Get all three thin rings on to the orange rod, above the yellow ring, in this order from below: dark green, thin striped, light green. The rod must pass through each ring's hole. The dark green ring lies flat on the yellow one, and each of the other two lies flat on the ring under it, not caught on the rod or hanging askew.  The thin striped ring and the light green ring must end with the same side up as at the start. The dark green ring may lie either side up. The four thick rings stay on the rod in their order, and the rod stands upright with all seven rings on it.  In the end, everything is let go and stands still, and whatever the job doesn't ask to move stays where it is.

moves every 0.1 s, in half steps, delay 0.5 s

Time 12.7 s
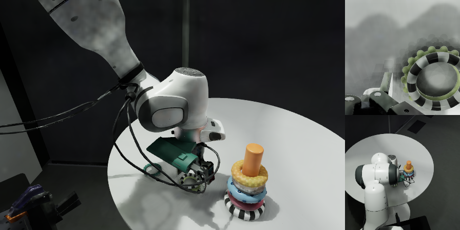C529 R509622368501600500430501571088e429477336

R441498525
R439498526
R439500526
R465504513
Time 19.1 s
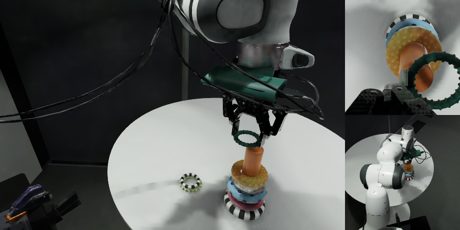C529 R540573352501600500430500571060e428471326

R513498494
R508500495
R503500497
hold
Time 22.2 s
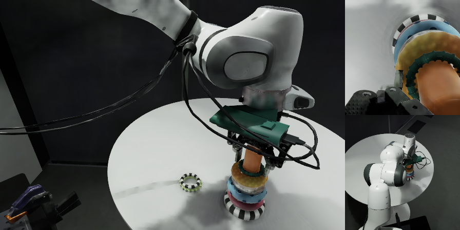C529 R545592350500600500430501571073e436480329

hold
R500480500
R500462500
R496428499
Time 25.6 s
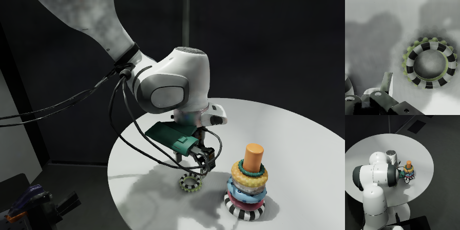C529 R509612367500600499430501571088e425472334

R500514500
R502512501
R502508501
hold
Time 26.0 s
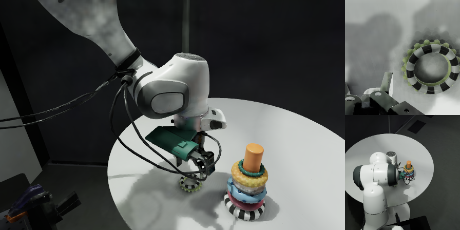C529 R509615367500600499430501571088e426473335

hold
hold
hold
R499506497
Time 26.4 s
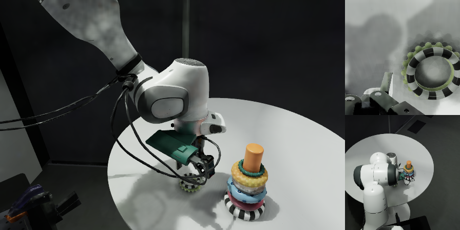C529 R509618367500600499430501571088e427475335

R497512497
R497516497
R500516500501500498460
R500512500501500498460
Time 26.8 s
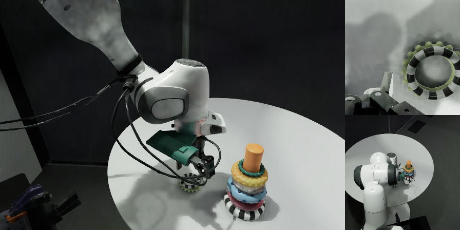C529 R509618367500600500430501571088e428475336

R500508500500500500460
R500504500500500500467
R502500501500500500476
R500500500500500500484
R500500500500500500484
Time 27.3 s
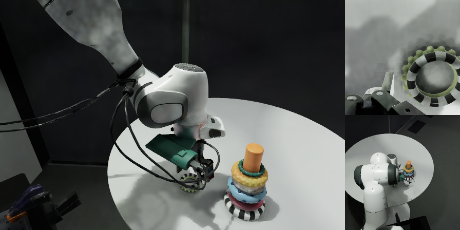C529 R509621367501600500430501571081e429476336

R500482500500500500484
R500462500
R498428499
R495408496
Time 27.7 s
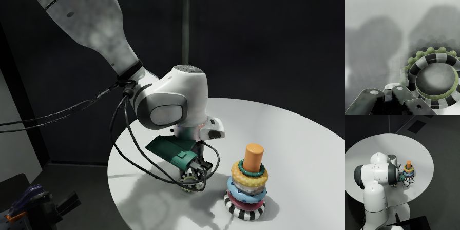C529 R509621367501600500430501571059e428476336

R500394496
R503390493
R518390486
R529392481
R549404474
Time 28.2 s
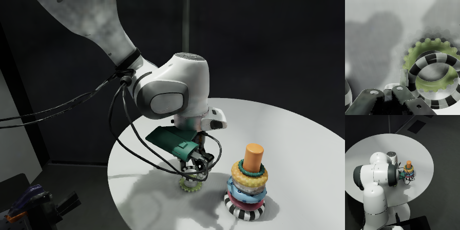C529 R509612367501600500429500571059e425472333

R562416466
R567444465
R560464471
R556484476
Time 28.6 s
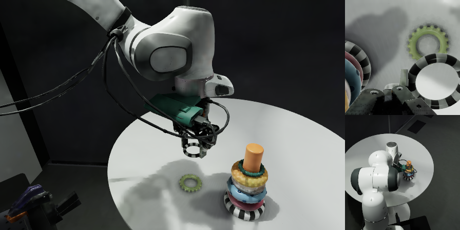C529 R512589366501600501430501571059e416464327

R559488473
R557492473
R549496478
R530498490
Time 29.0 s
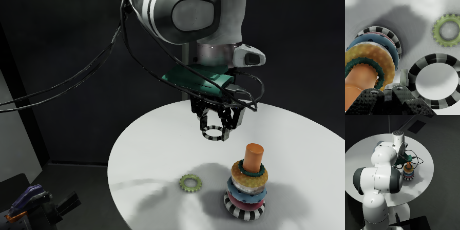C529 R524573359501600500430501571059e417463324

R523498490
R521498489
R524500488
R515502493
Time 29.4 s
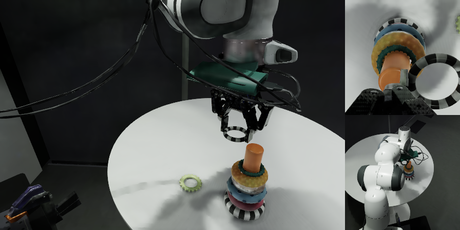C529 R535571354501600500430501571059e423468325

R511500498
R510498495
R514498492
R514500492
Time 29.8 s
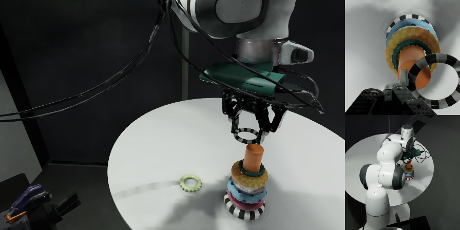C529 R540571351501600500430501571059e427470325

R510506495
R505510498
R503508499
hold
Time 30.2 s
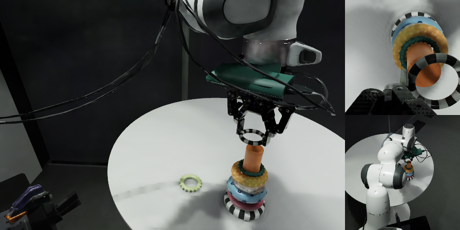C529 R543571350501600500430501571059e429472326

hold
hold
R501514498
R501530498
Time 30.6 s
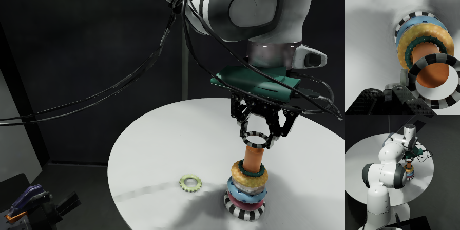C529 R544572350501600500430501571059e431473326

R501540498
R502536501
R499534502
R499536502
R500530500
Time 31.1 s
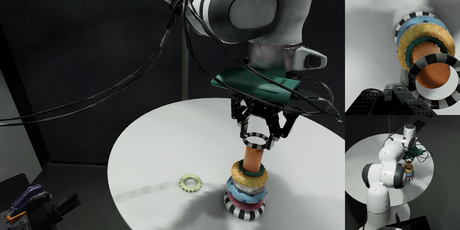C529 R544574349501600500430501571059e431474326

R502522501
R500516500
R500520500
R502520501
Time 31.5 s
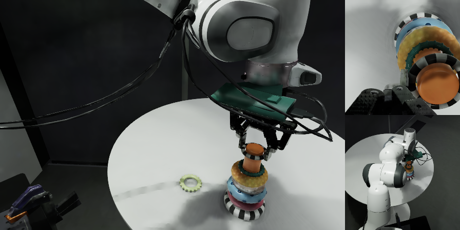C529 R544581349501600500430501571059e433476327

R501514503
R499512502
R500514500
R500512500
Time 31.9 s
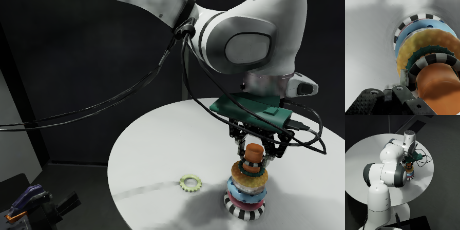C529 R544586349501600500430501571059e434477327

R500506500500500500529
R499502502502500501529
R500502500502500501529
R500502500500500500520
